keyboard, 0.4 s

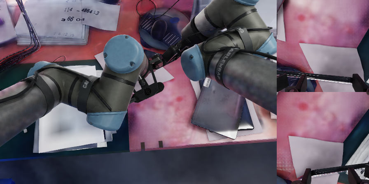R 102 653 461, -46 89 -1, -68 -36 -63, 61. L 13 656 407, 14 91 39, -89 28 -35, 74. Camera 826, 0 89 46, 100 0 0

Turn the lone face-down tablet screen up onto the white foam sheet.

R> a13 r22 w21 i4 j3 x1 L> a13 r22 w22 i3 j2 x1
